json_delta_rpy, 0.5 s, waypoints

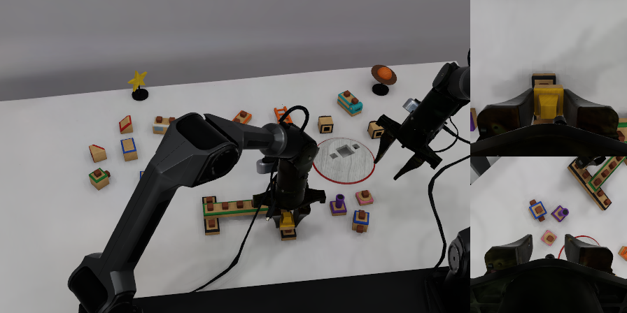R 279 -249 148, -4 40 -92, 71 66 25, 43. L 239 -35 49, 0 1 -100, 2 100 1, 31. Camera -489 151 1047, 68 -7 -73, -11 -99 0

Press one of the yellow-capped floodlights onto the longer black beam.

{"right": {"position": {"x": -0.1, "y": 0.1, "z": -0.1}, "rotation": {"roll": -0.1, "pitch": 0.0, "yaw": 0.0}}, "left": {"position": {"x": -1.7, "y": -5.2, "z": 0.9}, "rotation": {"roll": -1.3, "pitch": -0.3, "yaw": 0.0}, "grip": 0.00}}
